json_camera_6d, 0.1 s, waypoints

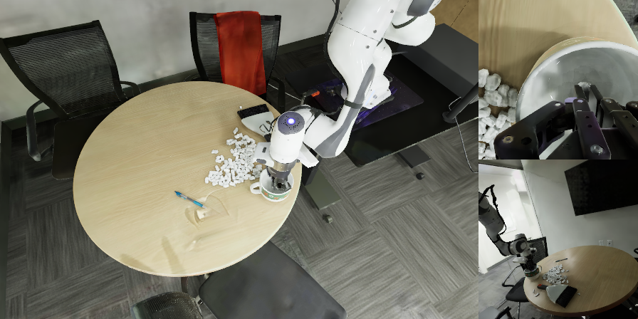R 132 95 956, 0 55 83, 47 73 -49, 10. Camera 897, 0 -55 -83
{"arm": {"position": [0.132, 0.095, 0.956], "rotation": [0.881, -0.397, 0.258, 0.473, 0.735, -0.486], "gripper": 0.010}}

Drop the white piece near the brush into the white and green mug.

{"arm": {"position": [0.132, 0.084, 0.939], "rotation": [0.879, -0.400, 0.259, 0.476, 0.735, -0.482], "gripper": 0.025}}
